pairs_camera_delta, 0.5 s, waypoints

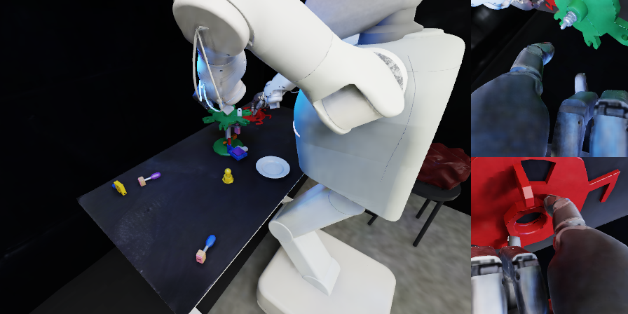R 112 -266 1322, -25 75 61, -5 61 -79, 50, tips -52 -65 203, -51 -128 203, -26 -75 100, -5 -78 93, 13 -85 83. L -65 -221 825, 27 18 94, -95 -9 29, 43, tips -47 70 198, -46 122 199, -25 77 99, -4 79 94, 15 84 84. Camera 622, 0 -79 -62

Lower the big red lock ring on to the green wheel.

R: position x=-2 y=-65 z=-50 rotation rx=+0.1 ry=-0.1 rz=+0.1 grip=-48 thumb thumb_x=+0 thumb_y=+0 thumb_z=+0 index index_x=+0 index_y=+0 index_z=+0 middle middle_x=+0 middle_y=+0 middle_z=+0 little little_x=+0 little_y=+0 little_z=+0 | L: rotation rx=+0.0 ry=+0.0 rz=-0.1 grip=+2 thumb thumb_x=+0 thumb_y=+0 thumb_z=+0 index index_x=+0 index_y=-1 index_z=+0
